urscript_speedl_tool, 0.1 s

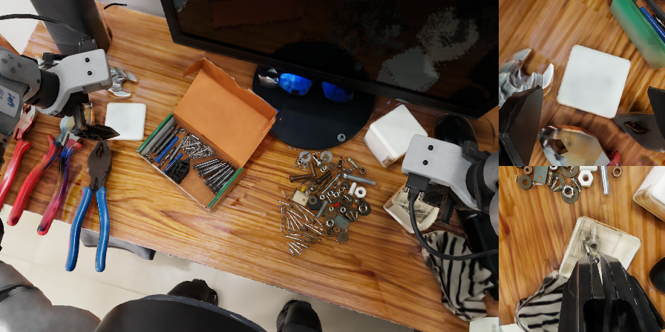R 241 578 128, -24 97 7, 41 3 91, 5. L -216 615 271, 50 86 12, 27 -2 -96, 78. Camera 669, 0 96 28, 100 0 0

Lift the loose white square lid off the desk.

speedl(in_tool([-0.003, -0.003, -0.002, 0.00, 0.00, 0.00]), a=5) # right
rq_move(255) # right
speedl(in_tool([0.000, 0.000, 0.000, 0.00, 0.00, 0.00]), a=5) # left
rq_move(0) # left
